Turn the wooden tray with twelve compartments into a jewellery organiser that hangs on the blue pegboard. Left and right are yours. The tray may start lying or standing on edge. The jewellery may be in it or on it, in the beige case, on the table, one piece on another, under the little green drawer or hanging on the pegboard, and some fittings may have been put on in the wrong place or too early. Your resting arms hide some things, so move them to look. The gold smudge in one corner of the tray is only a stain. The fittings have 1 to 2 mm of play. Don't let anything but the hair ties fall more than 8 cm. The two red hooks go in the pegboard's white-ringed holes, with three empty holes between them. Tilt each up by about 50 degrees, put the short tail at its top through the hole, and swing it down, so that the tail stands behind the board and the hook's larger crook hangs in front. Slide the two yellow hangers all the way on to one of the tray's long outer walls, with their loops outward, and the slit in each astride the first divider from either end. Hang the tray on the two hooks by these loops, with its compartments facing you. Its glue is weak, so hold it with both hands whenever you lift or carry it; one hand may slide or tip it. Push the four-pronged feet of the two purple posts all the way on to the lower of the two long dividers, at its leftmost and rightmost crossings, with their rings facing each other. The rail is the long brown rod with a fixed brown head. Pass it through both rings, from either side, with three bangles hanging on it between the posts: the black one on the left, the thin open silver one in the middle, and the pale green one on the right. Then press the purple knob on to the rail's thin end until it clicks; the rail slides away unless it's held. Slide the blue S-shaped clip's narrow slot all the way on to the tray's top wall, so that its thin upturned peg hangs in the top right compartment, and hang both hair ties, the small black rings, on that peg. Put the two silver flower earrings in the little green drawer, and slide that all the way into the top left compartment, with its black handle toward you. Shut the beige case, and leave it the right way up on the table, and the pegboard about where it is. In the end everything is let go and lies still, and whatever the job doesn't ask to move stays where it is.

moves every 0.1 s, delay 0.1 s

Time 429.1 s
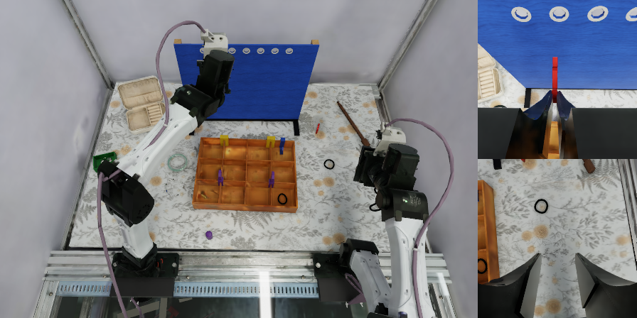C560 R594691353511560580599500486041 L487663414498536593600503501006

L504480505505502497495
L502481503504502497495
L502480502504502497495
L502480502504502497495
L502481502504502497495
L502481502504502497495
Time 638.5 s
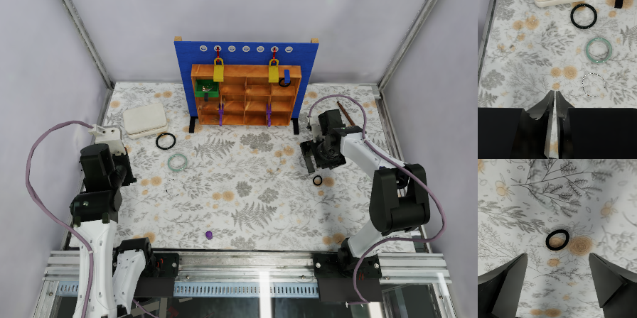C560 R572731372494596529596498527073 L423690353487557581599501515004

R503505485495501500500
R503506484495501500500
R502506484495501499500
R503506485495500499500
R503505486495500499500
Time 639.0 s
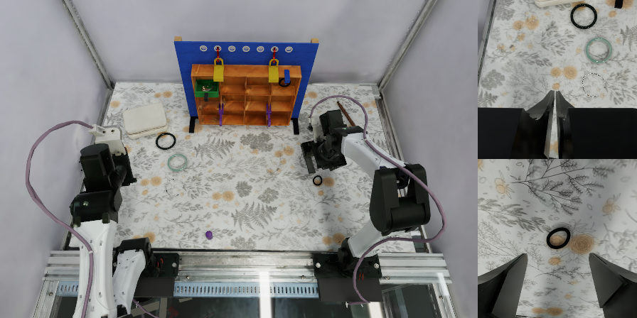C560 R572731371493596528597500525073 L423690353487557581599501515004

R503504486495500499500
R503504486495500499500
R503504487496500499500
R503504487496500499500
R502504487496500499500
R502504487496500499500
R503504487496500499500
R503504487496500499500
R503504487496500499500
R502504487496500499500
R502504487496500499500
R502504488496500499500
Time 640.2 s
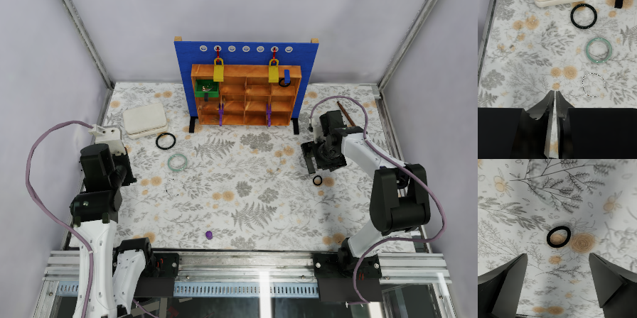C560 R573732370493596527597500525073 L423690353487557581599501515004

R502503490497499499500
R502502491
R502502491497499499500
R502502491497499499500
R502502491
R502502491
R502502491
R502502492
R502502493
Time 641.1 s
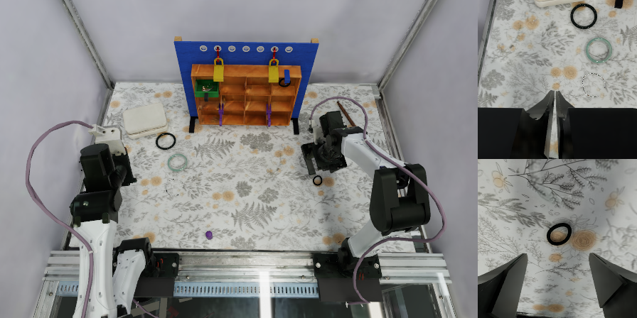C560 R573732369493596525597500525073 L423690353487557581599501515004

R501502494
R501502494
R502510495
R502517495
R502518496
R501519500
R501517504
R501515504
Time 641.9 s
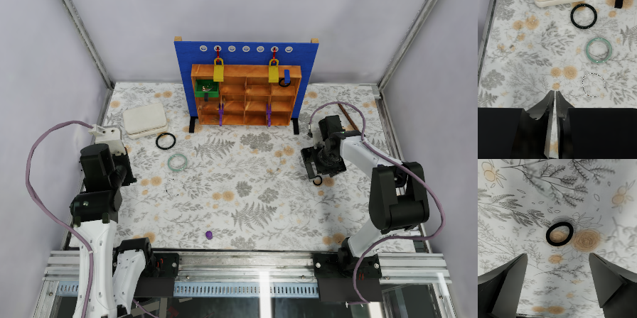C560 R573737368494597523597500525073 L423690353487557581599501515004

R501514504
R501511503
R500511504
R500512504
R500513504
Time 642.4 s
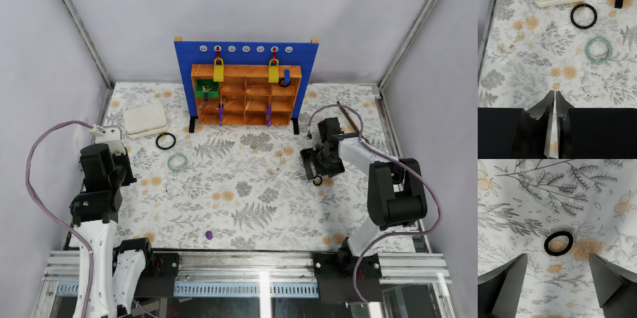C560 R573740369494597524597500524073 L423690353487557581599501515004

R500511502
R500508501
R500505501
R500504500
R500504499
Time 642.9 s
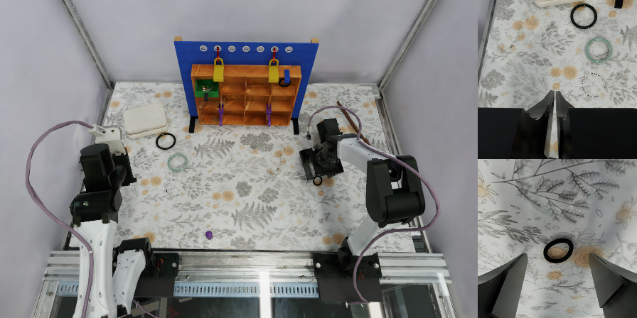C560 R573742370494597524597500524073 L423690353487557581599501515004

R500504499
R500504499
R500504499
R500504499
R500503500
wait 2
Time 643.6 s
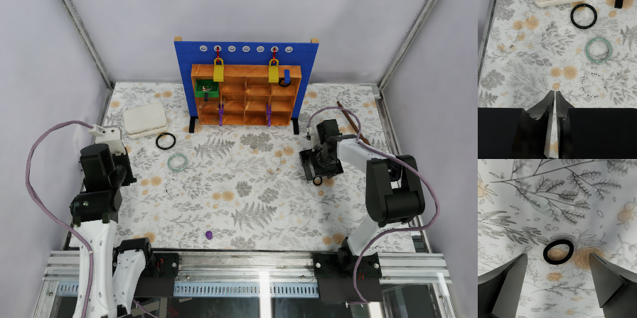C560 R573743369494597524597500525073 L423690353487557581599501515004

hold
hold
R500503500
R501506500
R501508500
R500508500
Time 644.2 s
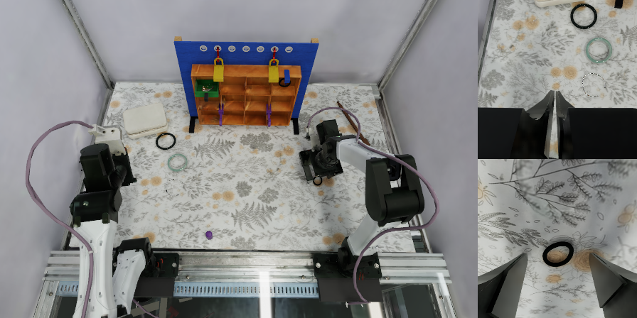C560 R573744369494597524597500525073 L423690353487557581599501515004

R500505500
R500503501
R500503501
R500503501
R500503501
R500503501
R500503501
R500503501
R500503501501500500460
R500503501501500500460
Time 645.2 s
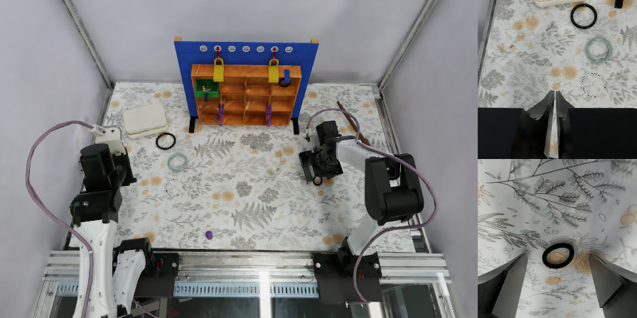C560 R573744370494597524597500526062 L423690353487557581599501515004

R499503500500500500461
R499503498499501501487
R499503498499501501488
R499504498499501501488
R499503498
R499503498
R499503498
R499503498
R499503498
R499503498
R499503498
R499503498
R499503498
R499494498
R499484498
R496474508505499499490
R493463519511496498490
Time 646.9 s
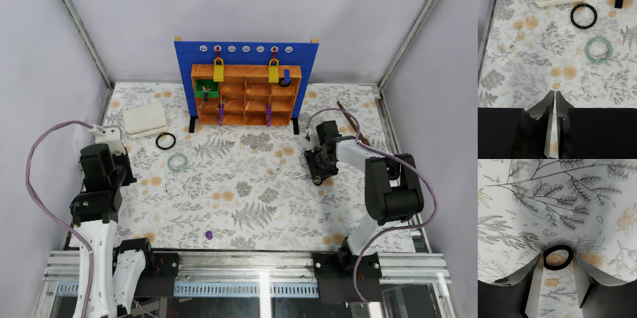C560 R574744369494597523597500526035 L423690353487557581599501515004

R489459535519494496490
R485457546526493495490
R483459551530492494490
R484461554532493494490
R483459555534494494490
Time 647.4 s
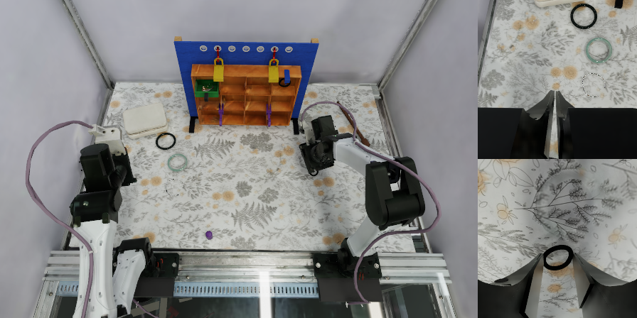C560 R568737380493591541594492534035 L423690353487557581599501515004

R482457553535495495490
R481455549536496495490
R480452547536497496490
R479446545537498497490
R478441544538498498490
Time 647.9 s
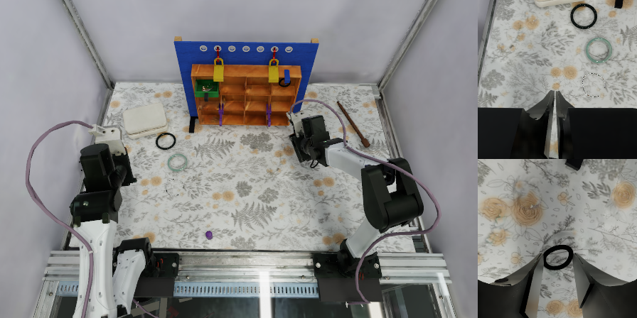C560 R560731393492574567590476537035 L423690353487557581599501515004

R478437539538499500490
R477433535539500501490
R478429530539502503490
R477424526540502504490
R479421520540503506490
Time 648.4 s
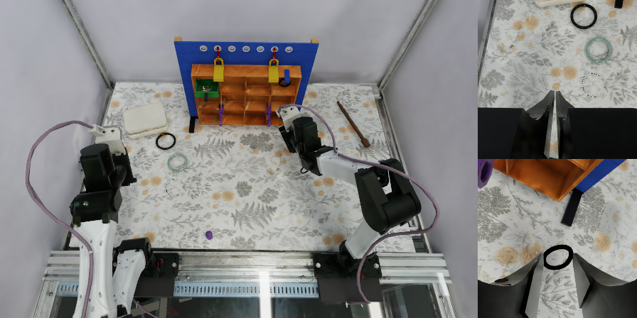C560 R551721403489548587588464531035 L423690353487557581599501515004

R481418516539504508490
R483416510539505510490
R490428508531505509490
R492428504531506510490
R494428500530506511490
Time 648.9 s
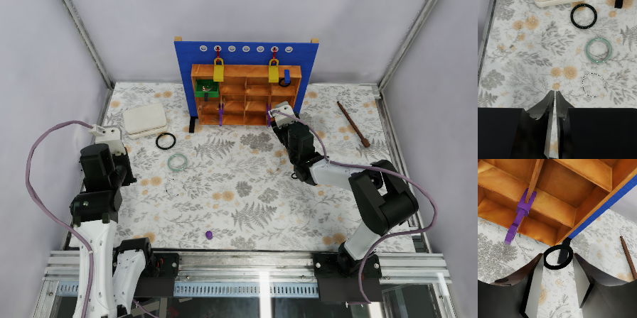C560 R544705406487518598590460519035 L423690353487557581599501515004

R492425495533506513490
R493425495533506515490
R496426498533506517490
R501442505525506514490
R503458509517505510490
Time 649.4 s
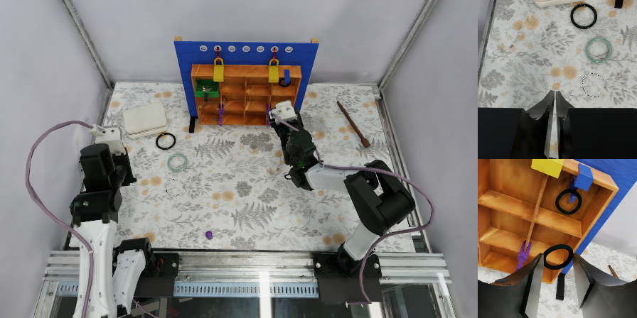C560 R540688406489486598594468506035 L423690353487557581599501515004

R503466511512504508490
R503467511510503507490
R503470511509503506490
R504474511508503505490
R504475512507503505490
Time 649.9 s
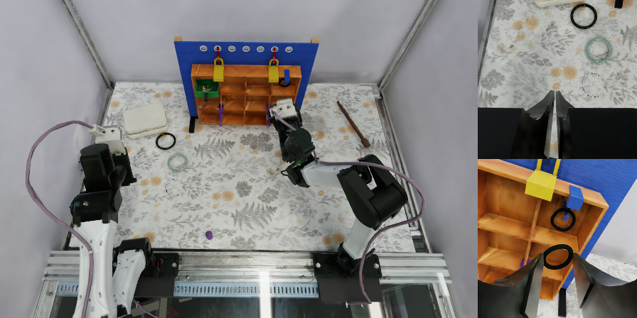C560 R539685410491480598595470503035 L423690353487557581599501515004

R504476511506503505490
R503476508506502505490
R503477505506502504490
R502480504505502504490
R502480503505501504490
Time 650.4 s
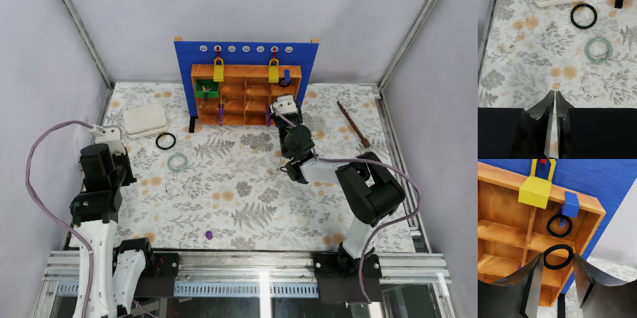C560 R540684412492479598596471501035 L423690353487557581599501515004

R502480503505501504490
R502479503505501504490
R502479503505501504490
R502479503505501504490
R502479503505501504490
R501479503505501504490
R501481502505501503490
R501486500504501503490
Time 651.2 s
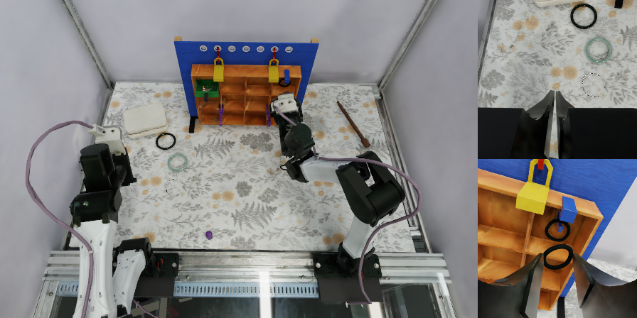C560 R540681413493477597596472500035 L423690353487557581599501515004

R501491499503501502490
R501491499503501502490
R501491499502501502490
R501492500502501502490
R501492500
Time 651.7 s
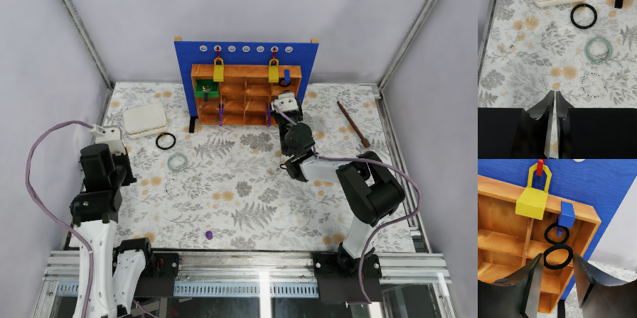C560 R540681413493476597596473500035 L423690353487557581599501515004

R501492500
R502492500502501502490
R501492500
R502493499
R501493499
R502493499
R502493499
R502494499
R502494502
R502494505
R502495508
R502497509
R501500506
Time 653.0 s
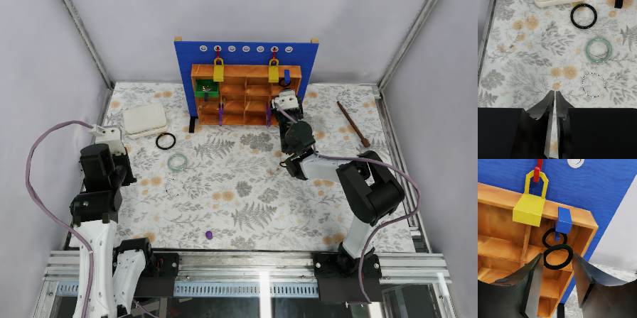C560 R540679414495475597596473498035 L423690353487557581599501515004

R499500503
R498499501
R498498501
R498498501
R498498501
R498498501
R498499501
R498499500
hold
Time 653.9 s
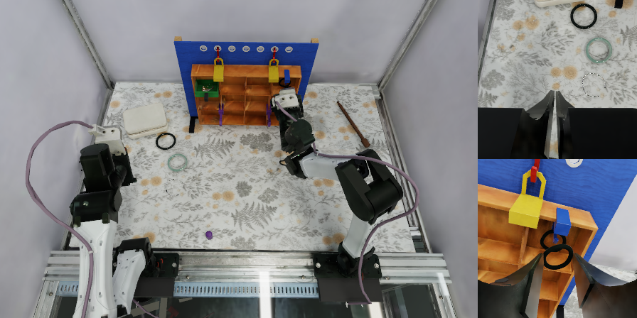C560 R541680415495475597596473498035 L423690353487557581599501515004

hold
R499499503
R499499506
R499499508
R500500509
R500501510
R499502510
